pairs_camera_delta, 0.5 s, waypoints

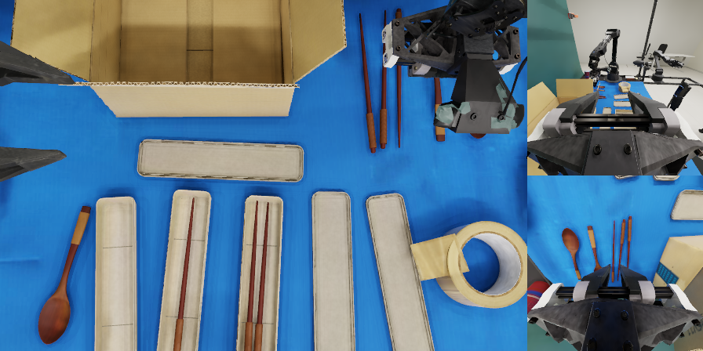R 207 -137 638, -11 17 98, -99 -3 -11, 15. L -174 -50 399, 100 3 3, -2 97 -25, 61. Camera 681, 2 -21 -98

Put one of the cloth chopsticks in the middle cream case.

R: position x=-2 y=-17 z=+19 rotation rx=-0.1 ry=+0.5 rz=+0.4 grip=+1 | L: position x=+0 y=+0 z=+0 rotation rx=-0.1 ry=+0.0 rz=+0.0
